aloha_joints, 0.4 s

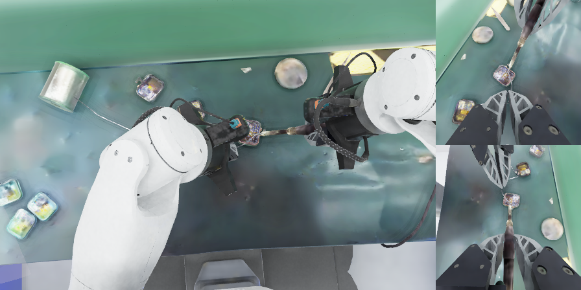R joints -84 -29 58 -125 -3 41 63, 272 -151 59, 3 37 -93, 100 -7 0, 17. L joints 104 -86 -63 -123 74 50 -86, 260 -18 32, 17 -40 -90, -92 -40 0, 1. Camera 126 11 812, 17 -1 -99, -7 -100 0
[1.814, -1.495, -1.106, -2.145, 1.294, 0.877, -1.510, 0.01, -1.461, -0.504, 1.020, -2.173, -0.045, 0.723, 1.097, 0.22]

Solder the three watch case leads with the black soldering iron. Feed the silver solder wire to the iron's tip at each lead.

[1.840, -1.468, -1.134, -2.185, 1.278, 0.866, -1.523, 0.00, -1.461, -0.504, 1.020, -2.173, -0.045, 0.723, 1.097, 0.00]
